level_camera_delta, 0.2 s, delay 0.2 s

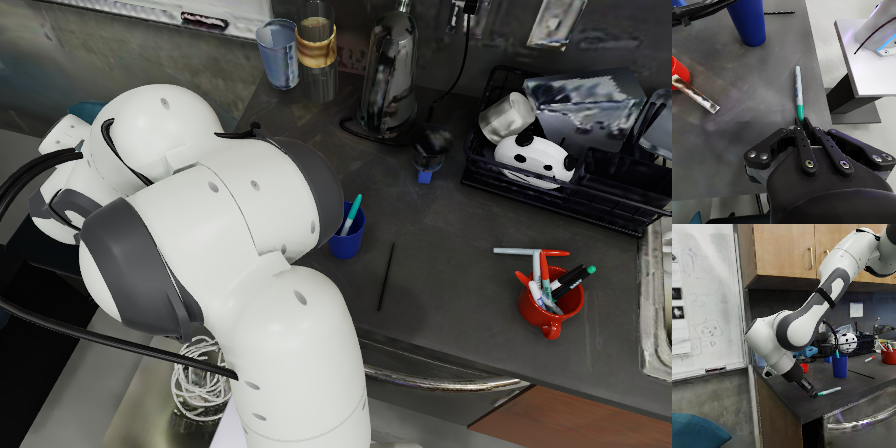R -245 820 414, 57 79 -23, -37 0 -93, 12. Camera 836, -2 86 50, 100 2 0

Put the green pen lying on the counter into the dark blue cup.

R499434500499500500488
